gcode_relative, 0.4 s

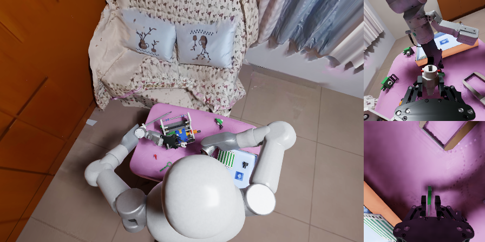R 271 -122 48, 0 0 -100, 76 65 1, 16. L 333 35 180, -30 -94 -15, -84 34 -42, 28. Camera 46 33 1262, 37 -1 -93, -7 -100 -2

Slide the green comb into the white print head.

T1 G91 G1 X-0.1 Y-0.1 Z-17.4 A-0.2 B-0.2 C-0.5 S15.7
T2 G91 G1 X0.0 Y0.0 Z0.0 A0.0 B0.0 C0.0 S0.0
